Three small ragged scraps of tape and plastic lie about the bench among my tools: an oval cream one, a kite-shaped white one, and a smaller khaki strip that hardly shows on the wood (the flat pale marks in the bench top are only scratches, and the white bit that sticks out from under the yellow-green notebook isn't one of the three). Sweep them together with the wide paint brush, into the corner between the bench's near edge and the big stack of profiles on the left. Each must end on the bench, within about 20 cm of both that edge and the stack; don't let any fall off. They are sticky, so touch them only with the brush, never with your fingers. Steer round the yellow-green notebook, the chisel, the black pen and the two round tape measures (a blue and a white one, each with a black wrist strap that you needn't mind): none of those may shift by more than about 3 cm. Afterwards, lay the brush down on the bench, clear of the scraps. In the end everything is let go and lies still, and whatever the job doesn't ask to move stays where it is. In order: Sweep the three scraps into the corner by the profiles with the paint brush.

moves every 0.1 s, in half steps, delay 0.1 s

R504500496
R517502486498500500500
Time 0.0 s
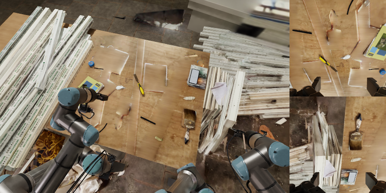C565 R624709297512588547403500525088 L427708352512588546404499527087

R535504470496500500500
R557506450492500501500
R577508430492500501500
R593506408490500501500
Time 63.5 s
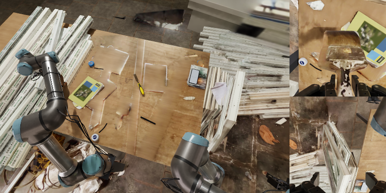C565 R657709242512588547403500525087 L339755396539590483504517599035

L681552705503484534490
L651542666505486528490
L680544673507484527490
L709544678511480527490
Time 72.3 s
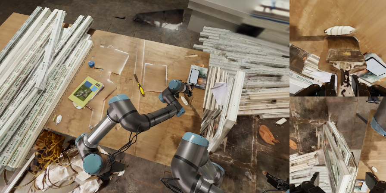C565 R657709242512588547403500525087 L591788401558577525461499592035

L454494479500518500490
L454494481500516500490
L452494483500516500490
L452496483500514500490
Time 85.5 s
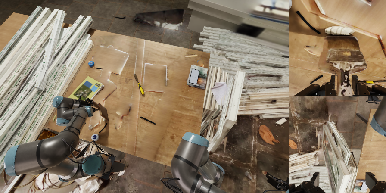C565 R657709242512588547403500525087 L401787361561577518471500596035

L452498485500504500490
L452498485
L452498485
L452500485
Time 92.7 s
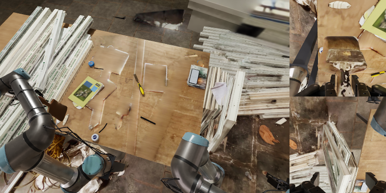C565 R657709242512588547403500525087 L327741348564577493512500599035

hold
L498506500
L496510500
L496512500
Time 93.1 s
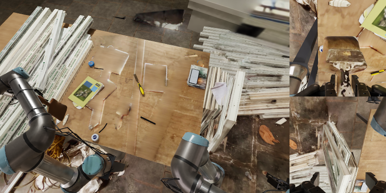C565 R657709242512588547403500525087 L328738348564577493512499599035

L496512500
L496510498
L498508498
L498504500
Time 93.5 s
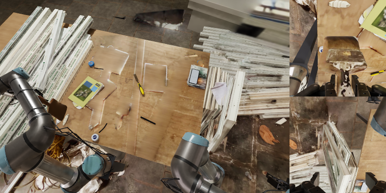C565 R657709242512588547403500525087 L328739348563577493512499599035

hold
hold
hold
hold
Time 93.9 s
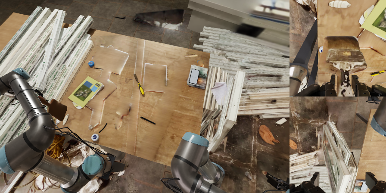C565 R657709242512588547403500525087 L327740348564577493512499599035

L500496500
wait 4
L504502502498502500490
L513512507494504503490
L528526515486506505490
L547544525479508510490
L568566535469510515490
L587584542462514520490
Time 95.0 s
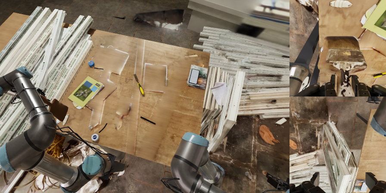C565 R657709242512588547403500525087 L330742350562578488514504599035

L605600548457518528490
L622614550451520535490
L636624551448522545490
L646632548449524555490
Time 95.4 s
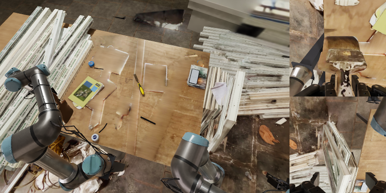C565 R657709242512588547403500525087 L342753356552580470519523595035

L655638545452526565490
L663642540457528575490
L666642534464530582490
L668640527475530589490
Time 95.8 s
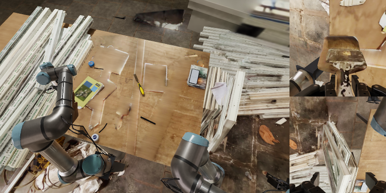C565 R657709242512588547403500525087 L360769362527582449520547586035

L667634521485532594490
L664628516498534597490
L662620512510536598490
L658610508522536594490
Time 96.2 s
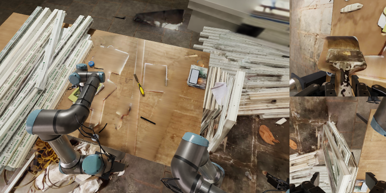C565 R657709242512588547403500525087 L380785365488580441510560579035

L653600505535538589490
L647590501545540584490
L643580500554540575490
L635570499559540566490
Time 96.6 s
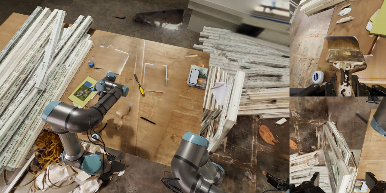C565 R657709242512588547403500525087 L399798366450574455501552585035

L628558497562540556490
L620548494563540546490
L612540493562538538490
L602532492559536528490
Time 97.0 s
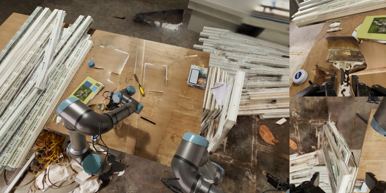C565 R657709242512588547403500525087 L415805366427566483506530595035

L590524493554532521490
L576518492546528515490
L559514492537522510490
L542510494527516507490
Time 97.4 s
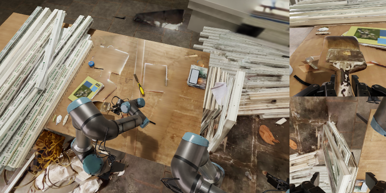C565 R657709242512588547403500525087 L426808365420559508517509598035

L526508495517512504490
L514506497510506503490
L506504497504504502490
L502502498
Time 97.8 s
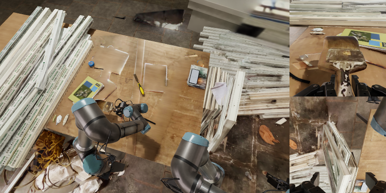C565 R657709242512588547403500525087 L430809365420557518522501597035

hold
L498502498
L498502498
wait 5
L502528502
L504592504
L502654502
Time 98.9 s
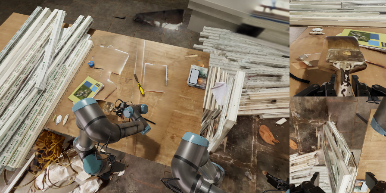C565 R657709242512588547403500525087 L431810365419556519523500597035

L498670498
L496636496
L496592496
L496550496
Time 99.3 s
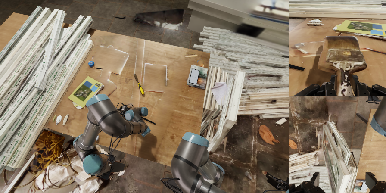C565 R657709242512588547403500525087 L431827365419556519523500597035

L498524498
L500512500
L500504500
hold
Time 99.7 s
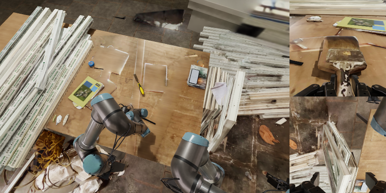C565 R657709242512588547403500525087 L430832365419556519523500597035

hold
hold
hold
L500498500500500500519
L500498500500500500519
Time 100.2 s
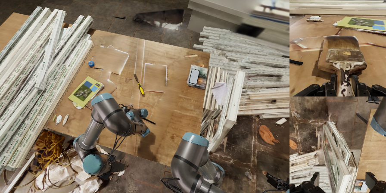C565 R657709242512588547403500525087 L430832365419556519523500597035

L500498500500500500519
L500498500500500500519
L502500500502500500518
L500500500
